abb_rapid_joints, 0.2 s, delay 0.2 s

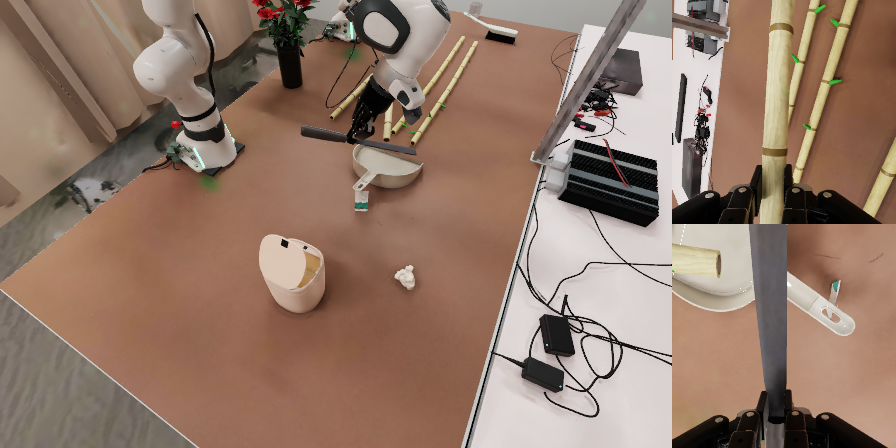R joints 9 17 4 -105 -6 94 -19, 487 -447 209, -40 -19 -90, 53 -84 -6, 17. L joints -41 2 -25 -131 60 126 -31, 368 98 238, 70 15 -70, -67 -22 -71, 21. Camera 817 -1084 770, -32 52 -79, 87 49 -3
T_ROB_R: MoveAbsJ [8.6,16.6,3.6,-105.0,-6.4,94.5,-18.7], vmax, fine, tool0;
T_ROB_R: g_MoveTo 17.0;
T_ROB_L: MoveAbsJ [-41.1,1.8,-24.8,-131.0,60.1,125.6,-31.2], vmax, fine, tool0;
T_ROB_L: g_MoveTo 20.6;

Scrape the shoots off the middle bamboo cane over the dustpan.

T_ROB_R: MoveAbsJ [7.6,23.4,3.6,-90.2,-6.9,86.3,-23.5], vmax, fine, tool0;
T_ROB_R: g_MoveTo 0.4;
T_ROB_L: MoveAbsJ [-41.1,1.8,-24.8,-131.0,60.1,125.6,-31.3], vmax, fine, tool0;
T_ROB_L: g_MoveTo 0.3;
